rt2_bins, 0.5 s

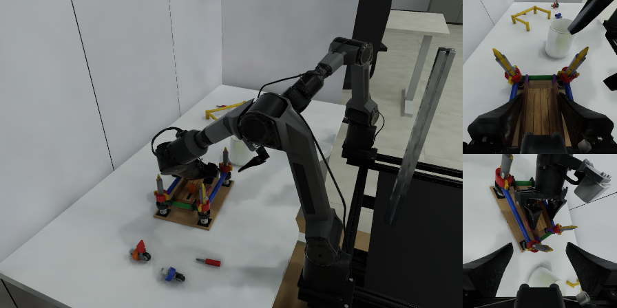R 295 108 124, 65 25 -72, 76 -29 58, 99. L 368 158 67, 8 -72 -69, -99 -11 -1, 66. Camera -31 842 643, 34 -77 -55, -91 -41 0

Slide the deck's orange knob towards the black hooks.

0 128 128 128 128 128 128 0 127 135 134 129 128 128 36
